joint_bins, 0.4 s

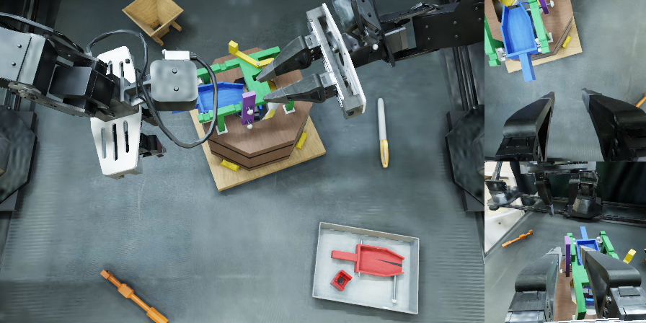R joints -24 -10 48 118 44 -135, 33 -39 223, -28 94 -19, 96 28 1, 23. L joints -9 -11 22 9 59 -20, -25 113 192, 9 -36 -93, -99 -14 -4, 34. Camera -247 -8 722, 33 1 -94, 0 -100 0

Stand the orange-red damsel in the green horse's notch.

96 107 133 69 142 171 99 106 146 121 124 136 136 140
